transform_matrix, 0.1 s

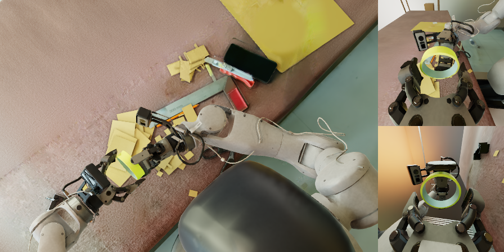R 359 82 167, 17 97 17, -1 17 -99, 109. L 364 83 166, 8 -98 -18, -100 -8 0, 90. Camera 194 25 1173, 15 -12 -98, -64 -77 0
right matrix: 0.985 -0.009 0.169 0.359 -0.165 0.172 0.971 0.082 -0.038 -0.985 0.168 0.167; gripper: 0.109
left matrix: 0.014 -0.997 0.081 0.364 -0.177 -0.083 -0.981 0.083 0.984 -0.001 -0.178 0.166; gripper: 0.090

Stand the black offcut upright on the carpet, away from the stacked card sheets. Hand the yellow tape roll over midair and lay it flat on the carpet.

right matrix: 0.985 -0.004 0.170 0.364 -0.167 0.167 0.972 0.053 -0.032 -0.986 0.164 0.162; gripper: 0.111
left matrix: 0.014 -0.997 0.081 0.358 -0.184 -0.082 -0.980 0.110 0.983 -0.002 -0.184 0.168; gripper: 0.072
